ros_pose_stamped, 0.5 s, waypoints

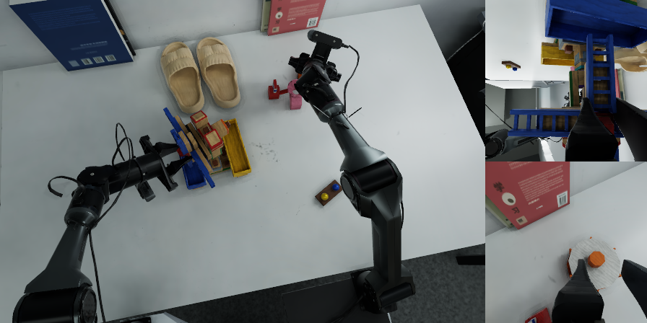R 605 -299 112, 60 -38 -70, -55 -84 -1, 47. L 397 102 155, 34 -80 -50, 93 36 6, 31. Camera 118 13 930, 29 -6 -96, -19 -98 0
right_pose: {position: {x: 0.6048, y: -0.2993, z: 0.1123}, orientation: {x: 0.884, y: -0.266, z: 0.371, w: 0.104}}
right_gripper: {position: 0.0470}
left_pose: {position: {x: 0.3970, y: 0.1022, z: 0.1553}, orientation: {x: 0.500, y: 0.708, z: -0.261, w: 0.426}}
left_gripper: {position: 0.0311}

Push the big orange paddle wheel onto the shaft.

right_pose: {position: {x: 0.6049, y: -0.3050, z: 0.1043}, orientation: {x: 0.885, y: -0.263, z: 0.369, w: 0.104}}
right_gripper: {position: 0.0478}
left_pose: {position: {x: 0.3969, y: 0.1021, z: 0.1553}, orientation: {x: 0.497, y: 0.710, z: -0.258, w: 0.426}}
left_gripper: {position: 0.0170}
